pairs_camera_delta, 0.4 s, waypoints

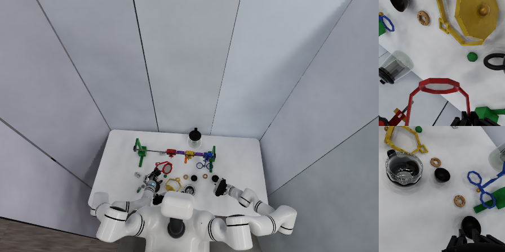R 182 377 1348, -32 2 95, 44 -88 17, 15. L -216 286 1341, 5 -41 91, -81 52 28, 4. Camera 1409, 3 -54 -84

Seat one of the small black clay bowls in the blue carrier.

R: position x=-1 y=+1 z=+13 rotation rx=-1.8 ry=+0.0 rz=+2.5 grip=-1 | L: position x=+17 y=-9 z=+15 rotation rx=+2.3 ry=-7.5 rz=+15.6 grip=-4
